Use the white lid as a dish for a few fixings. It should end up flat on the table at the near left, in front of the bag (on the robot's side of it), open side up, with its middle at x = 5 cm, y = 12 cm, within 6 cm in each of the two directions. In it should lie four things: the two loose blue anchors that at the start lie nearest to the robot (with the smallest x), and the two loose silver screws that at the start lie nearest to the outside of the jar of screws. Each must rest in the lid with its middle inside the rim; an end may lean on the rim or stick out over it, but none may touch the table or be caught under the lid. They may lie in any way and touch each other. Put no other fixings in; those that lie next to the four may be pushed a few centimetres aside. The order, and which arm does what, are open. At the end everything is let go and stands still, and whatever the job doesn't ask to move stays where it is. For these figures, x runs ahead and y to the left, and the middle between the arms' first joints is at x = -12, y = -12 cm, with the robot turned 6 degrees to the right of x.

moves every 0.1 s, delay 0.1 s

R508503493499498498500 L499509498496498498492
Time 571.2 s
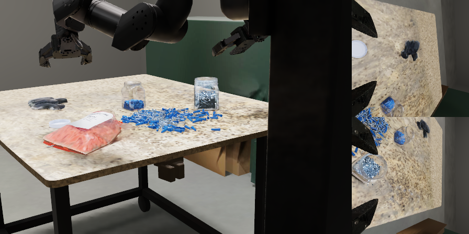C514 R539546656443558558573503568095e629493554 L412546605477558578595499530095e493506504

R517507485497495495500 L497518496493497497492
R533513474495492491500e540478509 L494531495487495494493e476497506
R542515466494489489500e549469511 L492544492481492492500e467496513
R544517467494489488500 L492545494480492492500
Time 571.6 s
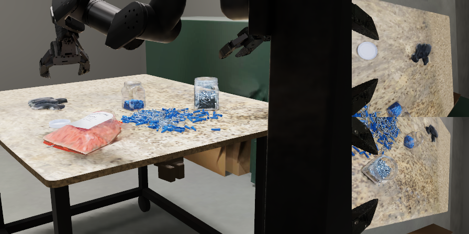C514 R549550647443567548565502576095e638488555 L410559601475574563592498539087e487506508

R537515470494490489500 L493544496481492492500
R526510478496493492500 L492537496484493493500
R519506485497495495500 L493530498487495494500e475491527
R510504492499498498500 L495521498491496496500e480492519
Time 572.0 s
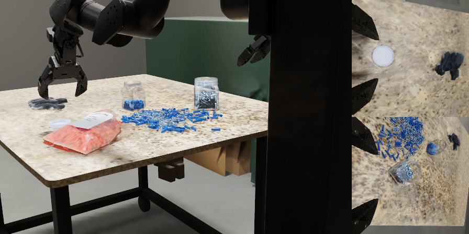C514 R559554637446576537557501582095e648480556 L408576598478589541588499548087e478504519

R505502498 L495514498493497497500
L498507500496499498500
L498501501
hold
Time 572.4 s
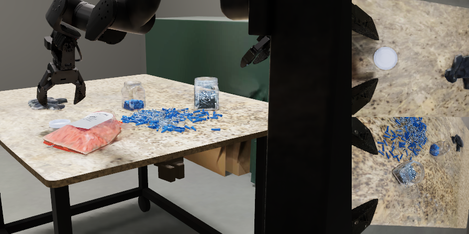C514 R561555637447576537557500582095e649478556 L407579598480591535587500550087e474502524

hold
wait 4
L498510503
L496520505
L497526507
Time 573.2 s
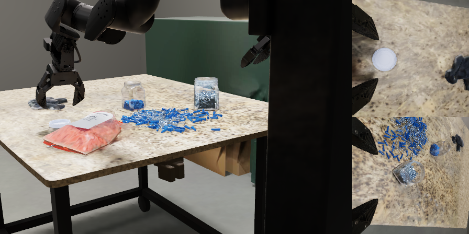C514 R561555636447576537557500582095e649478556 L406583599479591535587501550087e473501526

L496527508
L497522507
L498516505e492496503
L499507503e493497499
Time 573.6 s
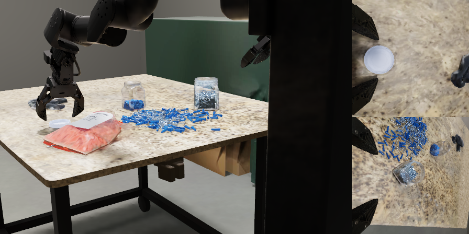C514 R561555636447576537557500582095e649478556 L405592602480591535586500550087e472500529

L498501499
hold
hold
hold
L500500501501500500472
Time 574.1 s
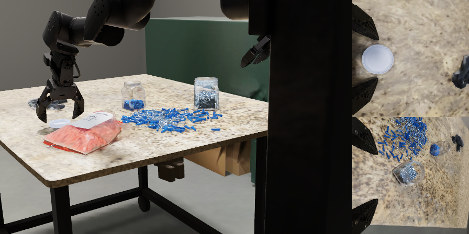C514 R561555636447576537557500582095e649478556 L404592601480592535587500550087e471500529

L500500501501500500472
L500500500500500500477
L500500500500500500490
L500500500500500500491
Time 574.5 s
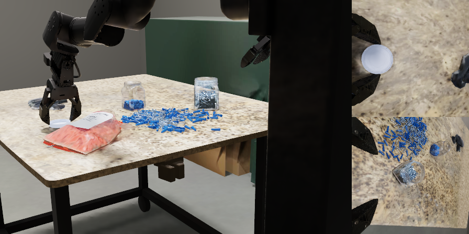C514 R561555636447576537557500582095e649478556 L404592602480591535587500550068e471500528

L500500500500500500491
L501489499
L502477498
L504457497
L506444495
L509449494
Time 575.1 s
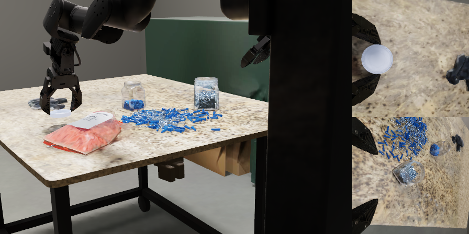C514 R561555636447576537557500582095e649478556 L406577600481592535586499551068e471501524

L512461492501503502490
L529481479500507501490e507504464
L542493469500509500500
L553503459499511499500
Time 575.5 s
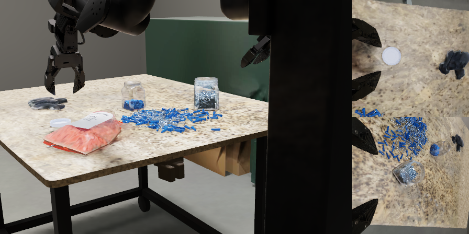C514 R561555636447576537557500582095e649478556 L416566593482591537590500544058e472501515

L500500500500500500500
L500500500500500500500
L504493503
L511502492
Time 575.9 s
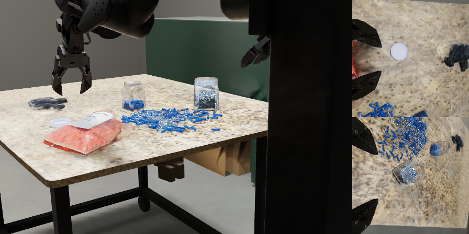C514 R561555636447576537557500582095e649478556 L421566590484591538592500540057e474502508

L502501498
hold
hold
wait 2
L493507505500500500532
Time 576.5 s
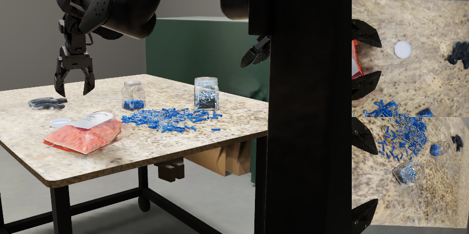C514 R561555636447576537557500582095e649478556 L421566589484591538592500540057e474502507

L485514510500500500532
L474526518499499500525
L467533523499499500510
L470535524
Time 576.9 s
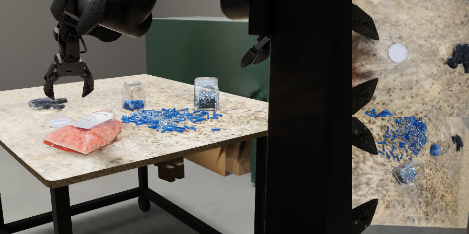C514 R561555636447576537557500582095e649478556 L412576595483591538591500540089e471501513

L475535521
L485532517
L491529513
L495521509
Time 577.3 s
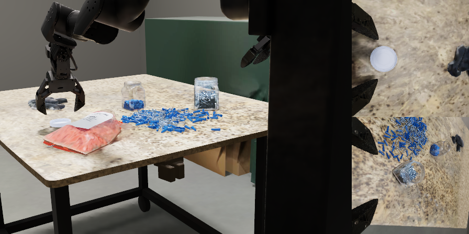C514 R561555636447576537557500582095e649478556 L405589603483591538591500541089e467499524

L497515506
L498507504
L500503502
hold
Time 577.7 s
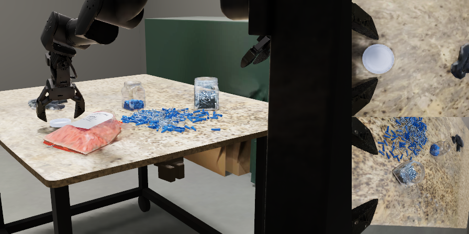C514 R561555636447576537557500582095e649478556 L404593604484591538591500541089e467498528

hold
hold
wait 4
L498499501499500500486
L497499502499500500486
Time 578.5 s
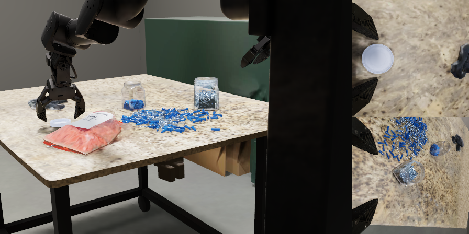C514 R561555636447576537557500582095e649478556 L404593604483591537591500541087e466498529

L498498503500500500488
L500500501500500499495
hold
hold
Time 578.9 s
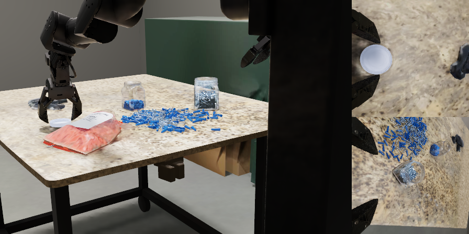C514 R561555636447576537557500582095e649478556 L404592605484592537591500541075e466497530

hold
hold
L500499500500500500483
L500499500500500500483
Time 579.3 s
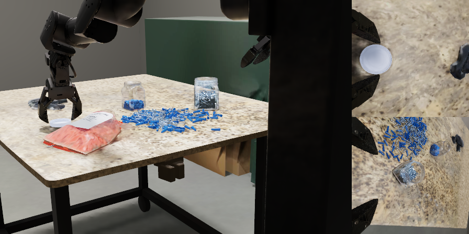C514 R561555636447576537557500582095e649478556 L404592605484592537591500541073e466497530

L500500500500500500486
L500500499500500500490
L500500499500500500490
L500500499500500500490
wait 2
L501488499
L503477498
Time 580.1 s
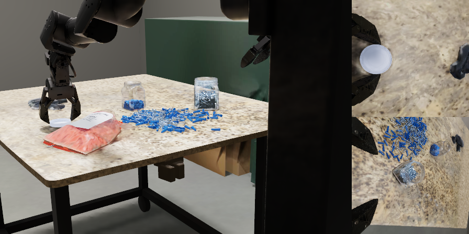C514 R561555636447576537557500582095e649478556 L404591604484592536591500541068e466497528

L503456498
L506443496
L508448494
L513461491501502501490
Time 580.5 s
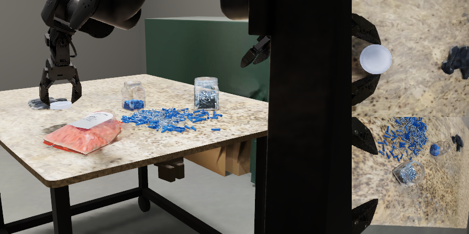C514 R561555636447576537557500582095e649478556 L407572603484592537591500541068e466498521

L530481477501505500490
L541493468501508501490
L553503457499509500490
L555503455499509500490
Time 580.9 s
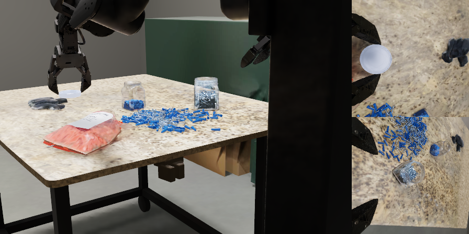C514 R561555636447576537557500582095e649478556 L421566591487591539595500532068e471500505

L556503455499509500490
L557503455499509500490
L557502454499509500490
L556502453499509499490
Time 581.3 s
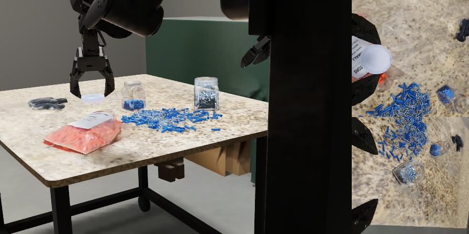C514 R561555636447576537557500582095e649478556 L443566574492591540598500519068e483497483

L555502453499509499490
L555502453499509500490
L554503454499509500490
L553504455498508499490
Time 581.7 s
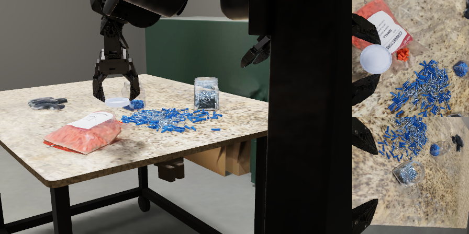C514 R561555636447576537557500582095e649478556 L464566557497591542600500506068e495486463

L539517465498505499490
L527528476499503499490
L516540484
L511546488
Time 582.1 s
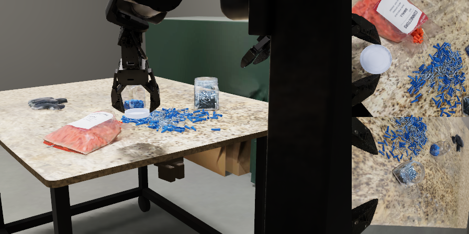C514 R561555636447576537557500582095e649478556 L475576547500591541600500500068e502477455

L507542492
L505535495
L503525497
L502518498
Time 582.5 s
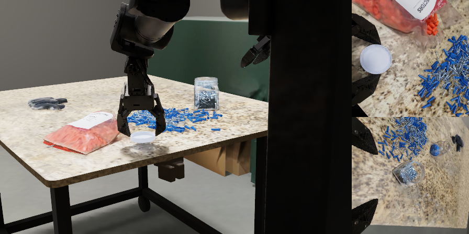C514 R561555636447576537557500582095e649478556 L478590544501591541600499500068e504479456

L500509499
L500503500
hold
hold
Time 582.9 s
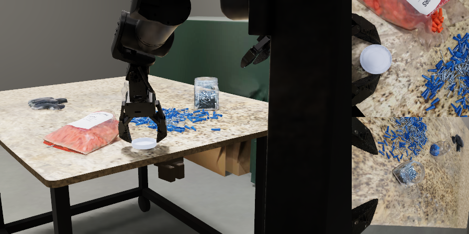C514 R561555636447576537557500582095e649478556 L478592544501591541600499500068e504480457

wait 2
L499500501500500501518
L499500501500500501518
L502490502500500500515
L503480503500500500507
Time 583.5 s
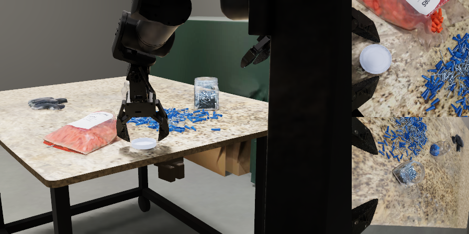C514 R561555636447576537557500582095e649478556 L478591545500591540600500500084e505480457

L507470507499499500500
L510466510498498500500
L523476524497493499500
L534490532495488498500
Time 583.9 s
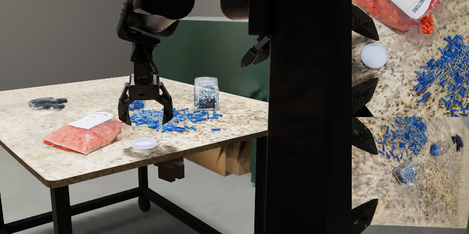C514 R561555636447576537557500582095e649478556 L482581547497593536600501506085e509482460

L545496546494485496500
L547497551493483496500
L547497554493484497500
L545499548494487496500
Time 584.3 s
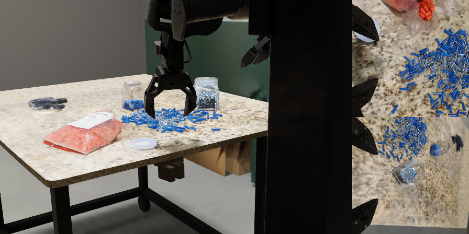C514 R561555636447576537557500582095e649478556 L500581562493597522596500530085e521495478

L528499531497491497500
L518500521494489499500e479516523
L523499525493487499500e473518527
L522499524493488499500e476516527
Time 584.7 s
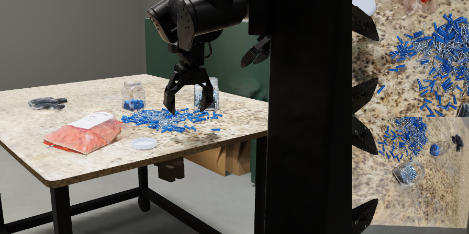C514 R561555636447576537557500582095e649478556 L511581572494598520592498538085e522500490

L519499518492488498500e479513525
L512500509494493498500e486508517
L503502503497498500500
L499502500
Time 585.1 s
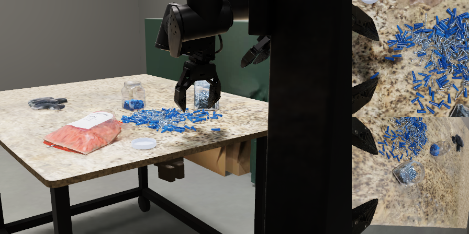C514 R561555636447576537557500582095e649478556 L516581577494599512588500547085e518504496

hold
hold
hold
L497508503500503500460
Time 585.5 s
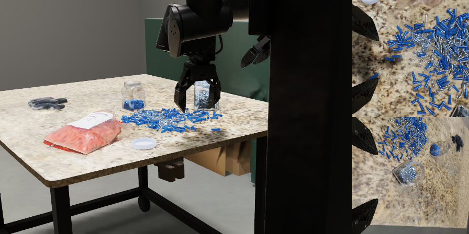C514 R561555636447576537557500582095e649478556 L516581577493599512588500547085e516504497

L495515507500506500460
L493518506500505501460
L496518504500504500460e468505503
L498515501499502500470e469503500
